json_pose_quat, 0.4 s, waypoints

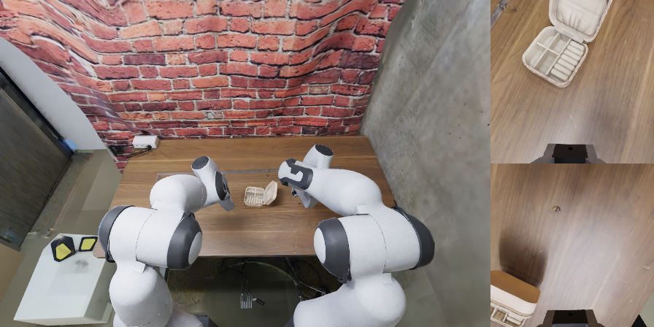R 494 -209 197, -4 25 -97, -94 -33 -5, 0. L 516 89 159, 6 -28 -96, -94 -33 4, 0. Camera -73 -9 1140, 62 1 -79, -2 -100 -3
{"right": {"position": [0.494, -0.209, 0.197], "rotation": [0.092, -0.812, 0.569, 0.089], "gripper": 0.000}, "left": {"position": [0.516, 0.089, 0.159], "rotation": [0.098, 0.809, -0.569, 0.107], "gripper": 0.000}}

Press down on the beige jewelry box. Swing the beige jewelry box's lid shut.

{"right": {"position": [0.557, -0.193, 0.144], "rotation": [0.121, -0.658, 0.733, 0.121]}, "left": {"position": [0.584, 0.031, 0.086], "rotation": [0.134, 0.659, -0.729, 0.129]}}
